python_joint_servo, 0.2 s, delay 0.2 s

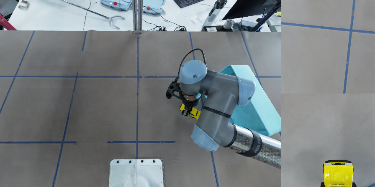R joints 33 -63 108 -118 113 -2, 363 -279 85, -19 -31 -93, 85 -52 0, 43. L joints -94 -87 -94 -85 -134 1, 465 867 240, -1 4 -100, 7 -100 -4, 88. Camera 228 -18 691, 35 -1 -94, -1 -100 1
right.servo_j([0.567, -1.096, 1.877, -2.054, 1.972, -0.028])
right.gripper.move(0.043)
left.servo_j([-1.644, -1.527, -1.639, -1.483, -2.337, 0.016])
left.gripper.move(0.088)

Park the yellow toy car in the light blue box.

right.servo_j([0.501, -1.319, 2.025, -1.908, 1.726, -0.549])
right.gripper.move(0.003)
